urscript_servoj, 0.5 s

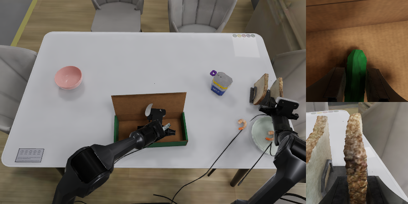R joints -38 121 -60 -32 -44 19, 460 -564 72, 91 -28 -31, -29 -96 0, 14. L joints -50 122 -85 22 41 -57, 345 -32 22, 38 -6 -92, -14 -99 1, 20. Camera -3 -5 896, 49 -1 -87, -1 -100 1
servoj([-0.6639, 2.1180, -1.0406, -0.5515, -0.7654, 0.3323]) # right
rq_move(211) # right
servoj([-0.8679, 2.1298, -1.4848, 0.3837, 0.7171, -0.9906]) # left
rq_move(193) # left

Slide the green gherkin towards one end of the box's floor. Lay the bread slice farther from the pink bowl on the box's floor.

servoj([-0.6961, 1.9127, -1.0009, -0.7032, -0.6509, 0.4987]) # right
rq_move(230) # right
servoj([-0.9469, 2.2710, -1.7650, 0.3505, 0.8130, -1.2080]) # left
rq_move(209) # left
